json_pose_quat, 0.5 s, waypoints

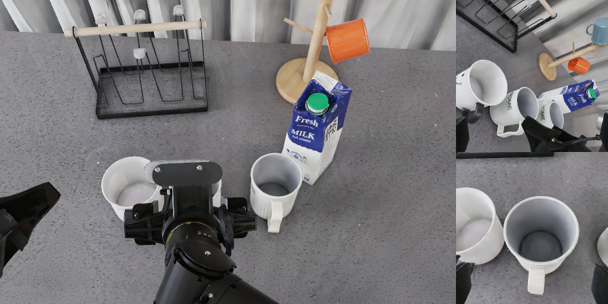R 363 48 143, 69 12 -72, 12 -99 -5, 90. L 297 212 251, 82 -40 -41, 10 -60 80, 99. Camera 112 -10 683, 53 1 -85, 3 -100 0
{"right": {"position": [0.363, 0.048, 0.143], "rotation": [0.047, -0.925, -0.045, -0.374], "gripper": 0.090}, "left": {"position": [0.297, 0.212, 0.251], "rotation": [0.374, 0.801, 0.248, 0.396], "gripper": 0.099}}

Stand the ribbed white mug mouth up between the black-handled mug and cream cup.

{"right": {"position": [0.359, 0.028, 0.161], "rotation": [0.017, -0.919, -0.038, -0.392]}, "left": {"position": [0.297, 0.211, 0.251], "rotation": [0.368, 0.802, 0.249, 0.399], "gripper": 0.100}}
